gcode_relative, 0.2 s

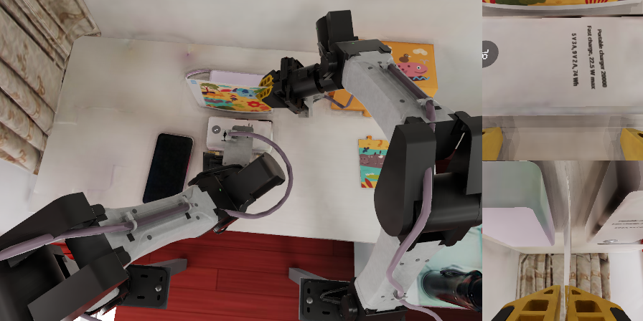R 408 -27 90, 0 79 -62, -100 1 1, 2. L 283 16 21, 65 0 -76, 0 -100 -1, 84. Camera 97 -7 698, 26 2 -97, 8 -100 0

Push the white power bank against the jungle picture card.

T1 G91 G1 X-0.6 Y-0.5 Z0.0 A0.0 B0.0 C0.0 S0.5
T2 G91 G1 X0.0 Y0.0 Z0.0 A0.0 B0.0 C0.0 S83.2
